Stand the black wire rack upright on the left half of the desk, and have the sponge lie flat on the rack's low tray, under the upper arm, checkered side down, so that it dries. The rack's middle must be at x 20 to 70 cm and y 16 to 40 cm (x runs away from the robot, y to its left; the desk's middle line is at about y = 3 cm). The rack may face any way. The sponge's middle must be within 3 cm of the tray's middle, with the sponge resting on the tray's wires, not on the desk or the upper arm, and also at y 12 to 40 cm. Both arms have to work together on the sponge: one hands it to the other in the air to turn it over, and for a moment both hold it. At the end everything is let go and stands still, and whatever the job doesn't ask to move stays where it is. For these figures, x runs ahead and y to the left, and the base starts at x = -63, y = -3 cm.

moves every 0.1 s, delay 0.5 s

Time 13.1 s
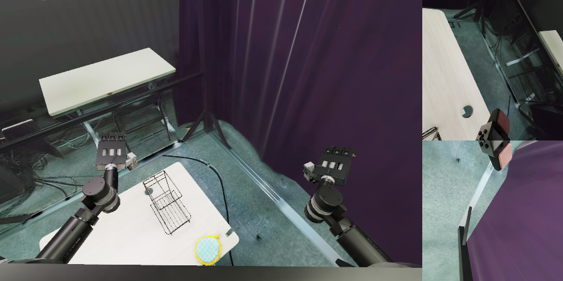C547 R628698378488565575599504512117e623650260 L393694399550559563583488446122e379649266 E500548

L523500503499516497500e497498505
L524499500500517496500e498498505
L523498496500517496500e498498505
L522498492500517497500e496498505
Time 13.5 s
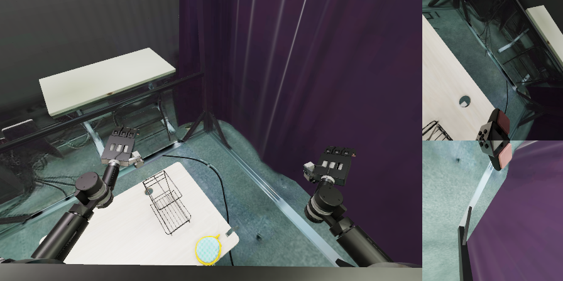C547 R628698378488565575599504512117e623650260 L404694405566557549567485427122e378648267 E500548

L522496489500517496500e496497505
L520495486499517496500e497497505
L518495483499517497500e497497505
L516494481500516497500e497497504
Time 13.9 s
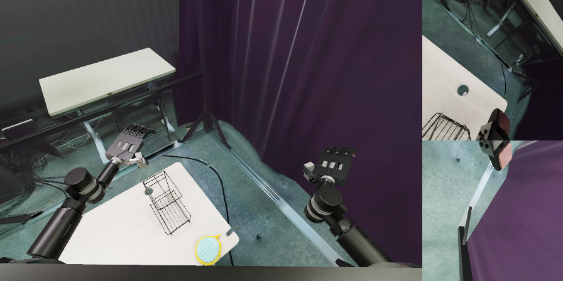C547 R628698378488565575599504512117e623650260 L415694404579554528544481412122e377647269 E500548

L515493478500516496500e497498504
L513493476500516495500e497497504
L511492475500515496500e497497504
L509491474501515496500e497498503
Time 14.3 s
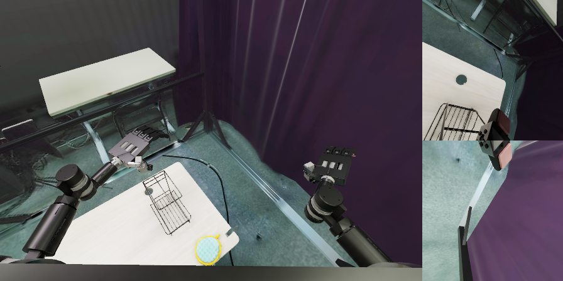C547 R628698378488565575599504512117e623650260 L425692397587549504517478404122e375646271 E500548

L507492473501514496500e497498504
L505492474500513496500e497498503
L504492474500513497500e497498503
L502492476501511497500e498498502
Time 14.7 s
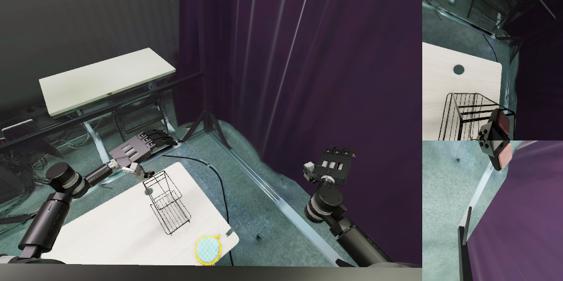C547 R628698378488565575599504512117e623650260 L431689386588543482491478403122e374645273 E500548

L500493477501510497500e498499501
L500494479500509498500e498499502
L499494482501508498500e499499502
L499495485501507498500e499499502
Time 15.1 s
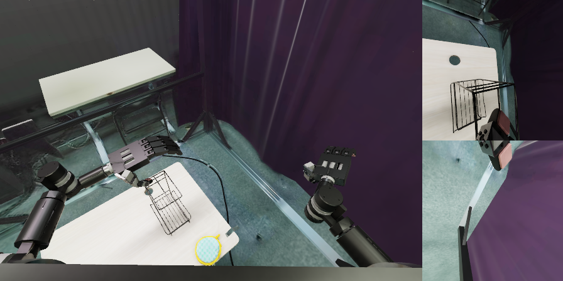C547 R628698378488565575599504512117e623650260 L434685373584538462468480407122e373644274 E500548

L499496489500505499500e499499501
L499497492500503499500e499500500
L499499495e499500500
Le500500500
